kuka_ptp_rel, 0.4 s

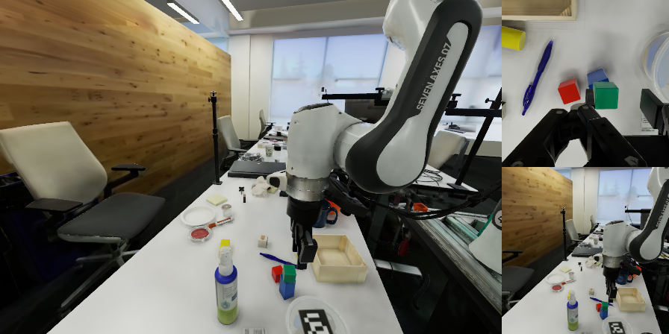R joints 5 21 5 -142 -2 162 -2, 458 87 133, -2 1 -100, -25 97 1, 50. Camera 481 467 486, 24 -91 -33, -96 -26 1

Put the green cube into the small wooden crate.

PTP_REL {A1 0.13, A2 0.84, A3 -0.18, A4 0.49, A5 -0.02, A6 0.36, A7 -0.02}
GRIP(49.6)
